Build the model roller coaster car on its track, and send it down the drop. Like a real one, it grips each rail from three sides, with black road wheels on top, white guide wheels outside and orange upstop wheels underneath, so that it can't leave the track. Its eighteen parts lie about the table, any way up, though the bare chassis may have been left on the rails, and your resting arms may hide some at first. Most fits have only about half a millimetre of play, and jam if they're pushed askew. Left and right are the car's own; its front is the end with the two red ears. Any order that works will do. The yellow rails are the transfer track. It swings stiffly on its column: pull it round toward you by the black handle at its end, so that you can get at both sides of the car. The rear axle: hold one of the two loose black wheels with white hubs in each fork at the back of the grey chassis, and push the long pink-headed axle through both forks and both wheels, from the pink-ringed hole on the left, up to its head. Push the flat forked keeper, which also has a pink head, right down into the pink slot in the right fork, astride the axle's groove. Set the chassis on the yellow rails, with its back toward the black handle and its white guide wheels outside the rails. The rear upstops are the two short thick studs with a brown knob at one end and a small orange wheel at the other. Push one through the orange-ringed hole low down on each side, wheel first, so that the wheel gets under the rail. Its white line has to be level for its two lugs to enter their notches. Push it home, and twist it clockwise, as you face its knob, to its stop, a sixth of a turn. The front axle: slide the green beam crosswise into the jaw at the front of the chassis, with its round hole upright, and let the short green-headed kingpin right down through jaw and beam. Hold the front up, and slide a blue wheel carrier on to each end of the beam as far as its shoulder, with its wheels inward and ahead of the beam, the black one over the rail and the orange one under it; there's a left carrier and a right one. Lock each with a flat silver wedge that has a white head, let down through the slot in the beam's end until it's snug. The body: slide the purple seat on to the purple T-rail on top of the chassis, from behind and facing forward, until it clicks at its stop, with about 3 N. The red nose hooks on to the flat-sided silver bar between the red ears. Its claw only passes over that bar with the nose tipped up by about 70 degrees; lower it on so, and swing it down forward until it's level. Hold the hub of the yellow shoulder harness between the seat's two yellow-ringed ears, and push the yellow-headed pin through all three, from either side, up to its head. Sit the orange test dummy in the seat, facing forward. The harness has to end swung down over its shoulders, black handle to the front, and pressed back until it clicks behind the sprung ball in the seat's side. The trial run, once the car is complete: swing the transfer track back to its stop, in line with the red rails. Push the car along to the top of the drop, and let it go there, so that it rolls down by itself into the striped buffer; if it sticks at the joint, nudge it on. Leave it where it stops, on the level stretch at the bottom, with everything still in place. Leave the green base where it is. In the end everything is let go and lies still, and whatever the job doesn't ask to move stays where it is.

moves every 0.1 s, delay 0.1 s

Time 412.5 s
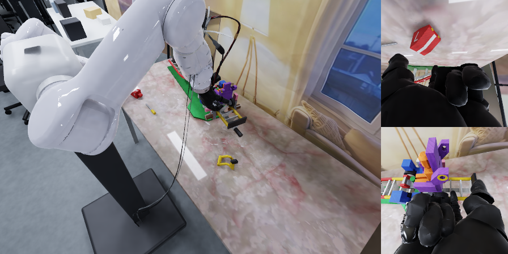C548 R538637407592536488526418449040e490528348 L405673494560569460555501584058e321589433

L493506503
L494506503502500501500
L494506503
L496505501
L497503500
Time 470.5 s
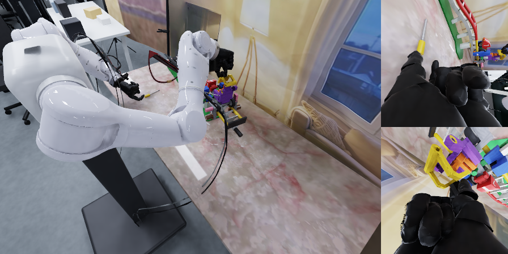C548 R537618435497599511407502462009e495605341 L421682481543580542568501427030e341583457

hold
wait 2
L500498502497503504500
L500496504493507507500
L503492509493507508500
L504492509493507508500
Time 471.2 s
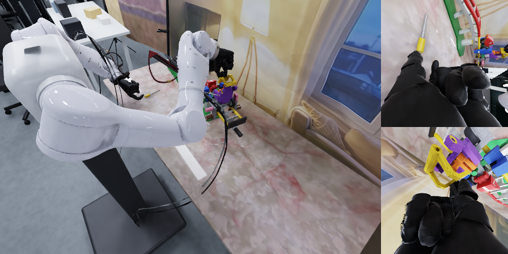C548 R537618435497599511407502462009e495605341 L420681481540586533563501422030e342584457

L504494506496504503500
L503497506
hold
hold
hold
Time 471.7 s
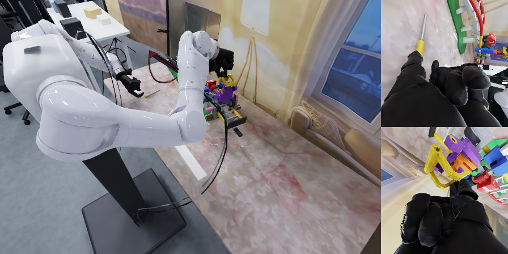C548 R537618435497599511407502462009e495605341 L421679483537589527559500419030e344586458

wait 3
L505510503500498501500
L508518506500496501500
L508519506500495500500
L505516505500496500500
L504513504500497501500
L504510504500498501494
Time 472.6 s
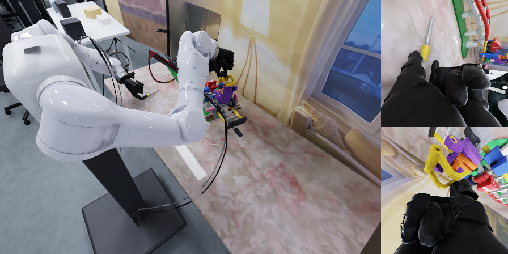C548 R537618435497599511407502462009e495605341 L425686485535589529564500423030e347592457

L503508503500499500494
L502508502
L502507502
L503507502
L502504501
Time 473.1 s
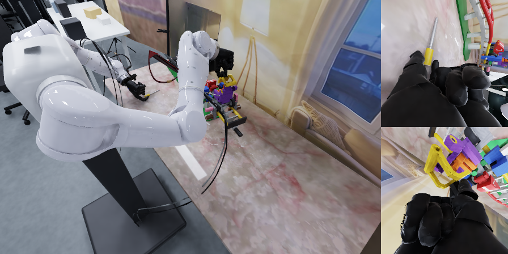C548 R537618435497599511407502462009e495605341 L426690487535589529565500424026e350596456

L500503500500500500493
L499503500500500500493
L499503500500500501486
L499502500500500501488
L500501500500500500495
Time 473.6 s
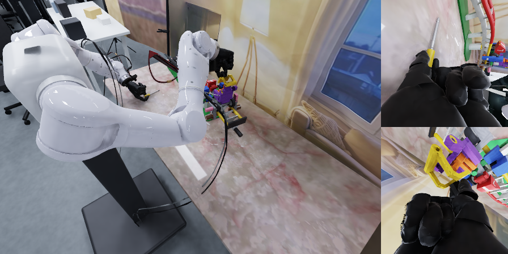C548 R537618435497599511407502462009e495605341 L427691487535589529565500424014e351598456

L499501499500500500495
L499501499500500500495
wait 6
L499492499
L498483498
L504484504500502500490
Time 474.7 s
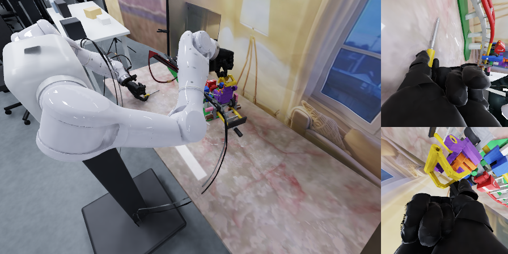C548 R537618435497599511407502462009e495605341 L426690486534589529565500424014e350597456

L508491507500503500490
L512493509501502499490
L510494508501502499490
L509495508501502499490
L509495509501502499490
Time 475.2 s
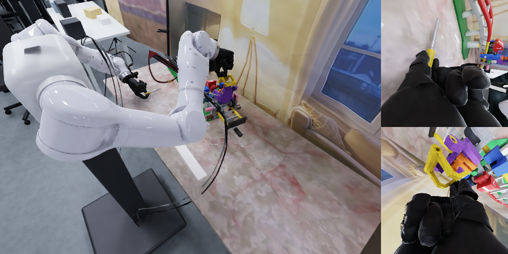C548 R537618435497599511407502462009e495605341 L429687488535590527561500420014e352596457

L510494508501502498490
L508495507
L505496505
L503497504
L503497503
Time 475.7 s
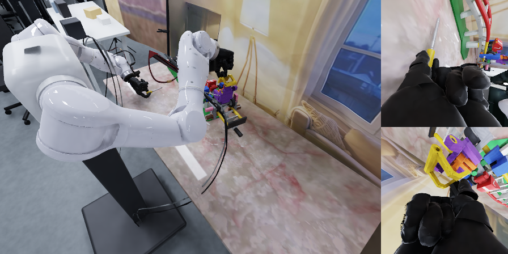C548 R537618435497599511407502462009e495605341 L430686489536589527559500419014e354598458

L503496503
L503496503
L502497502
hold
hold
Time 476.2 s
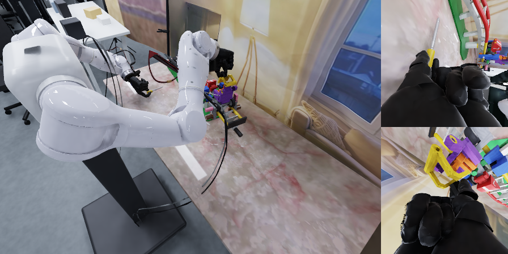C548 R537618435497599511407502462009e495605341 L431686490537589527559500419014e354598458

hold
L501504501503501498490
L501507501505501495490
L499510499504500495490
L498511499504500497490
L499508499502500498490
L499507499
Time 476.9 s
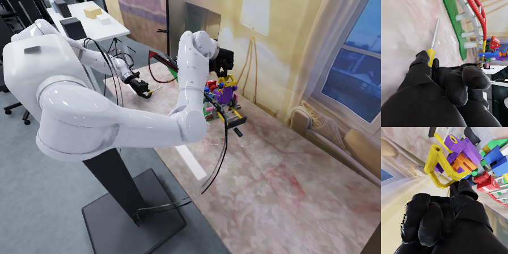C548 R537618435497599511407502462009e495605341 L432688491544583533558502419014e354600457

L498509499
L499507499
L499504499
L499502499
L499502499
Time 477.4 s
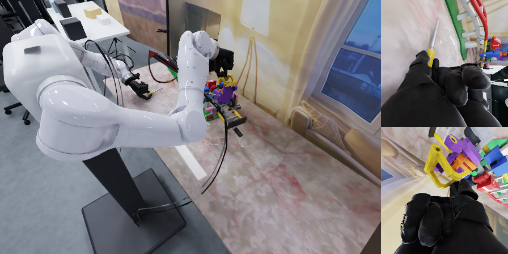C548 R537618435497599511407502462009e495605341 L432690490544583533558501419014e356602456

L499502499
L499502499
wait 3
L500501499501500500514
L500501499501500500514
L500501499500500500508
L499502498
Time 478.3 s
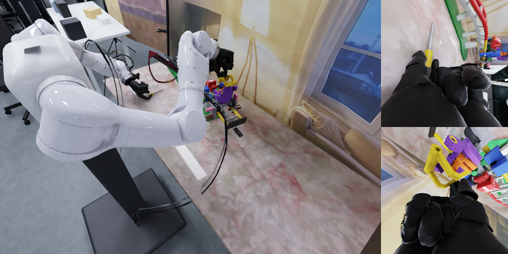C548 R537618435497599511407502462009e495605341 L432690491545583534558502419021e355601456

L499502498
L499502498
L499502498
L496495495499500501505
L492488492499500501505
L487478491500500500506
L485472491
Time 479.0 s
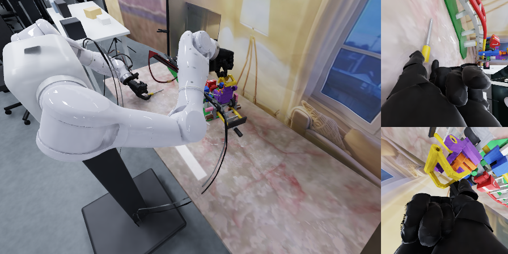C548 R537618435497599511407502462009e495605341 L430687488544583533558502419027e352598457

L490481494
L497492499
L501498501
L501497502
L501497503
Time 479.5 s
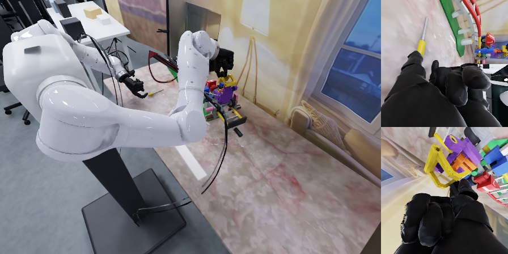C548 R537618435497599511407502462009e495605341 L426682486544584533558502419029e347591457

L501498503
L500498502
L500499502
L501499501
hold
hold
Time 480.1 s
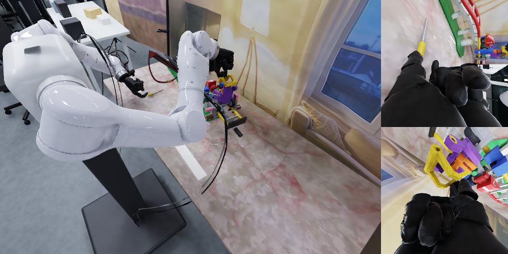C548 R537618435497599511407502462009e495605341 L426682486544583533558502419029e347590458

hold
L500495500496500504500
L500491500491499509500
L501492502494499506500
L502496502
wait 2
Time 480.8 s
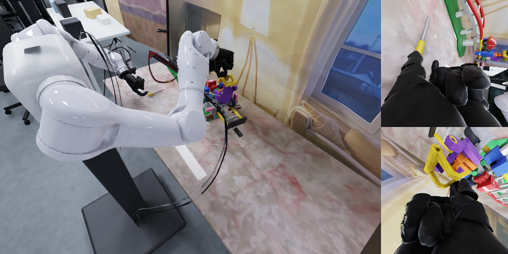C548 R537618435497599511407502462009e495605341 L427679486537589527559500419029e348590458

L503510504
L506518506
L508518507
L507515506
L505512505
L502507502
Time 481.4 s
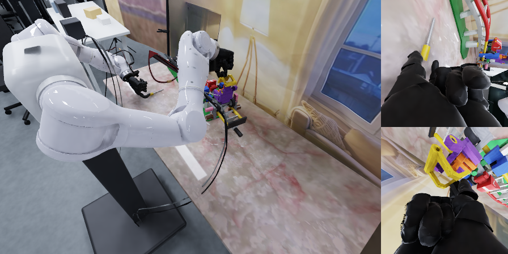C548 R537618435497599511407502462009e495605341 L430687489537589527559500419029e353598457

L502506502500500500494
L502507502500500500494
L503508501
L502508501
L503507501
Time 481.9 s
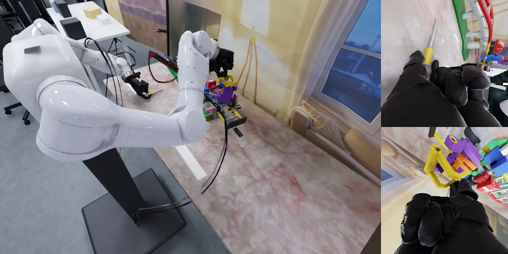C548 R537618435497599511407502462009e495605341 L431689490537589527559500419026e356601457

L502505501
L501503500500500500493
L499503500500500500493
L499503500500501500486
L499502499500501500488
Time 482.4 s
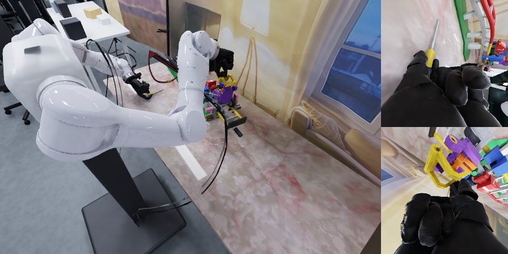C548 R537618435497599511407502462009e495605341 L432691491537589527559500419016e358603457

L500501499500500500495
L500501499500500500495
L499501499500500501495
hold
hold
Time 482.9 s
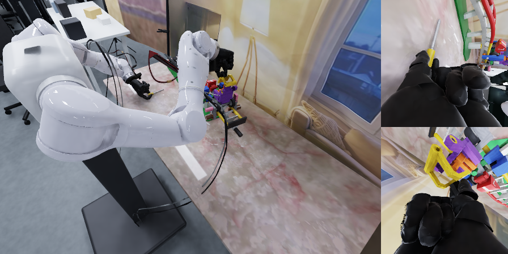C548 R537618435497599511407502462009e495605341 L432691491537589527559500419014e358602457

hold
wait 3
L490490498
L480479495
L470483495
L467493493
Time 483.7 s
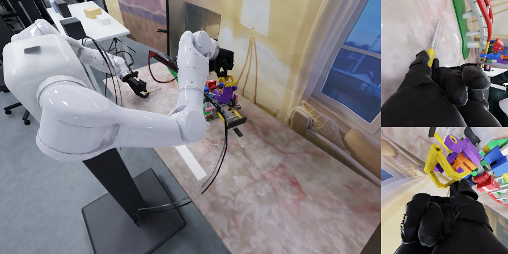C548 R537618435497599511407502462009e495605341 L426687490536589527559500419014e353597457

L467499493
L477500495
L481500496
L483499496
L483499497
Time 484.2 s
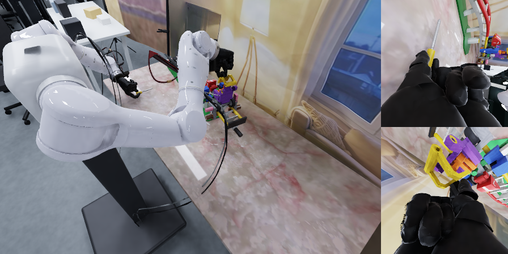C548 R537618435497599511407502462009e495605341 L413686487536589527559500419014e346591457

L487499498
L490499498
L492499498
L493499499
L494499499
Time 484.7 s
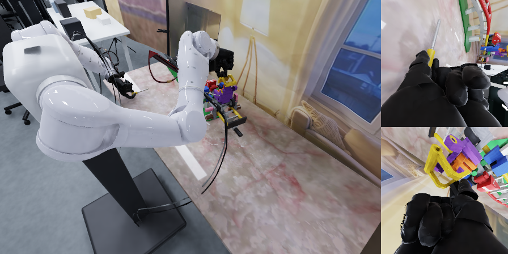C548 R537618435497599511407502462009e495605341 L406686486536589527559500419014e343588457

L493499499
L494499499
L497499500
hold
hold
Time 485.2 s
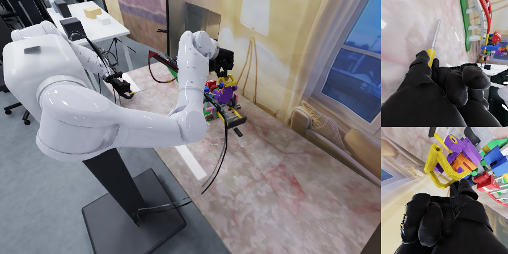C548 R537618435497599511407502462009e495605341 L403686485536589527559500419014e342587456

hold
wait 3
L501503500504497496490
L501506500508493492490
L497510495508493493490
L496510494507494494490
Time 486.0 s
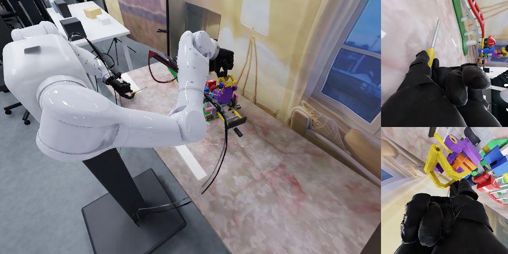C548 R537618435497599511407502462009e495605341 L405687487541583537564502424014e342586456

L498507496504496496490
L499508496
L500508497
L500506499
L500502500
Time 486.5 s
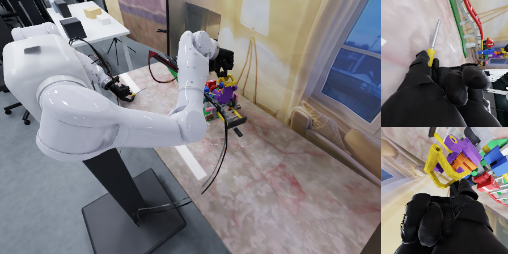C548 R537618435497599511407502462009e495605341 L404690485543579543568503427013e341588455

L500502500
L500502500
L500502500
L500502500
L500502500
L500502500
L500502500
L500502500
L500502500
L500502500
L500502500
L500502500
L500502500500499500515
L500502500500499500515
L500502500500499500508
L500503499
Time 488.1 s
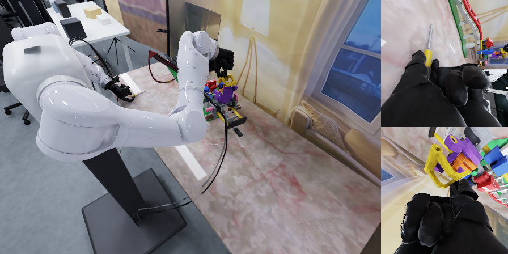C548 R537618435497599511407502462009e495605341 L404690486544579544568502427022e341588455

L500503498
L500503498
L496497495499500501505
L493490491499500501505
L488481487500500501506
L485476483
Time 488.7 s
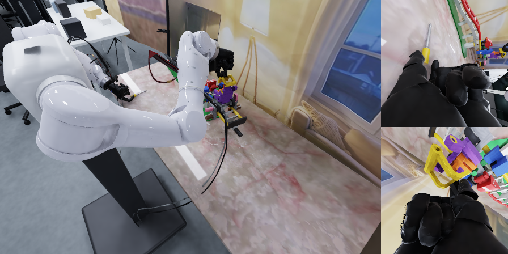C548 R537618435497599511407502462009e495605341 L402685484543579544569503428028e340583456

L489486487
L495497493
L500501498
hold
hold
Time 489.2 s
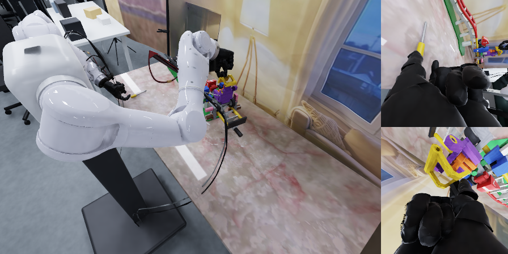C548 R537618435497599511407502462009e495605341 L399682481543579544568503427029e339576457

L506494505496495496500
L512488511492489492500
L514486514492487491500
L515485515492487491500
L516485514492487490500
L516485514492487490500
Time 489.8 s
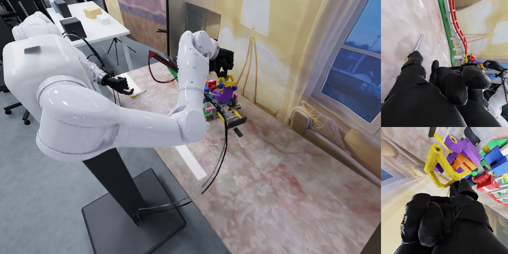C548 R537618435497599511407502462009e495605341 L405675487545579542581483444029e339577456

L515486512492487490500
L515486511492487490500
L513488508491487490500
L510489507491488490500
L507492505491488491500
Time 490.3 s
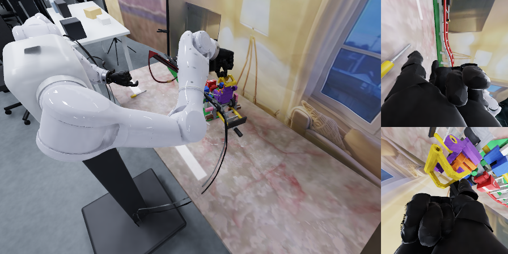C548 R537618435497599511407502462009e495605341 L411668494548577542587461471029e339578456

L505494504491487491500
L503496500491487490500
L501497499491487490500
L500499497491487491500
L499500497491487491500
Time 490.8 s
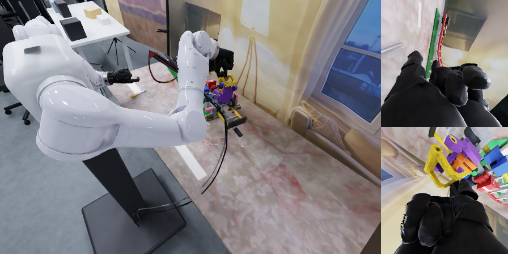C548 R537618435497599511407502462009e495605341 L412665496551575542583444500029e338581455

L498501496491486491500
L499501494491487491500
L501500493490486491500
L503500492490486491500
L505499489490486491500
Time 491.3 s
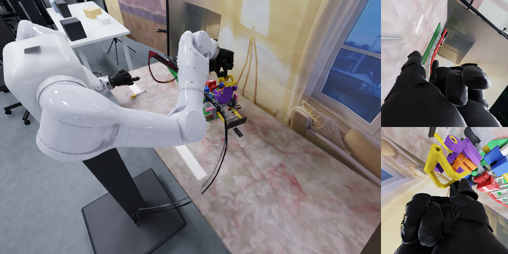C548 R537618435497599511407502462009e495605341 L412666494552574542569434529029e332587448

L506500488490486491500
L508499487490486491500
L509499487490486491500
L510499487489486491500
L510499487489486491500
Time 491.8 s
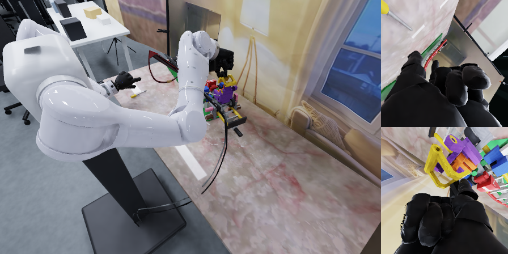C548 R537618435497599511407502462009e495605341 L416666488552574542549434557029e327597436

L511499487490486491500e497529463
L511499487490485491500e500531461
L510498488489485490500
L511497488490485490500
L511498487490486491500e511529459
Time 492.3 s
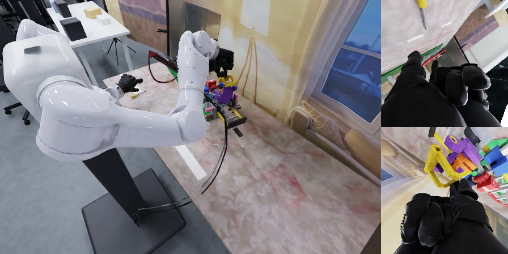C548 R537618435497599511407502462009e495605341 L420667481552575541522441578029e327611419

L511499487489486491500
L508499489490485491500
L508500489490486491500e521523459
L502503491489486491500
L497503495489485491500
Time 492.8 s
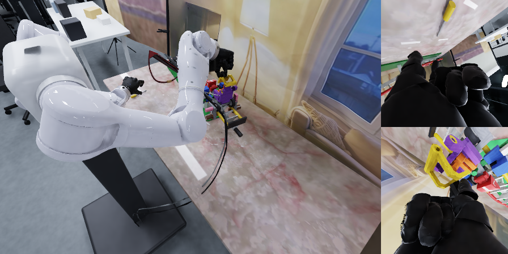C548 R537618435497599511407502462009e495605341 L424668474553575540494456590029e334622400

L489505499490485491500e517510464
L483508503490485491500e516507463
L474512507491486493500
L473511508492489494500
L476508508494491496500e511500473
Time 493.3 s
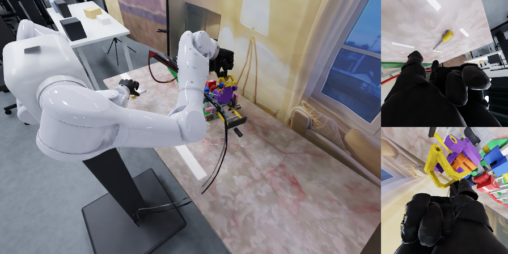C548 R537618435497599511407502462009e495605341 L416673475554574539464478591029e342626385

L487503505498495498500e516502472
L487504503497495498500
L486505504497495498500
L487505505497495498500e515501481
L490504504498496498500e520502477
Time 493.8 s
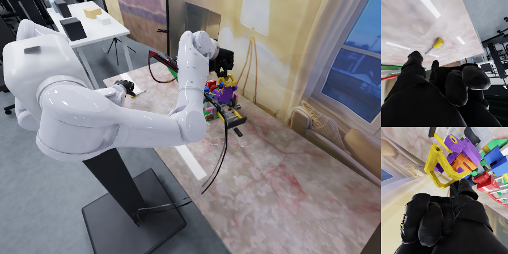C548 R537618435497599511407502462009e495605341 L410675477554574539457484589029e345626377

L490504503497495498500
L491503503498496498500
L493502503499497498500e514501487
L493502503499498499500e516501486
L492503502498497499500
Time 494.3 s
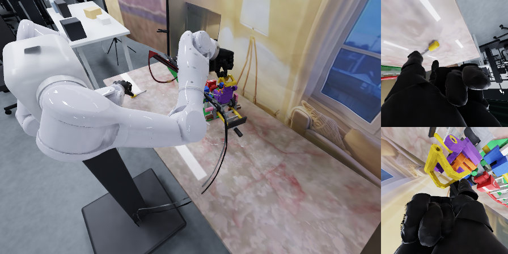C548 R537618435497599511407502462009e495605341 L406677478554574540452489587029e352627370

L495502502
L498501501
hold
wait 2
L493503502498497498500
L489505504497496497500
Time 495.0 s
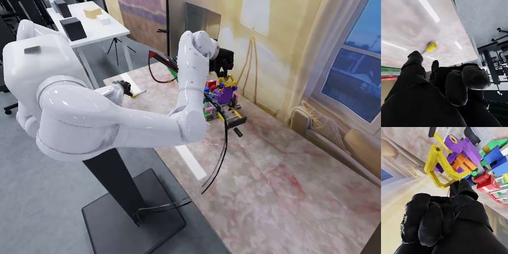C548 R537618435497599511407502462009e495605341 L404678478554574540450491586029e354627369

L488505504497496498500
L490504503497496499500
L492503503498497499500e508501497
L493503503498497498500e508501496
L493503502498497498500
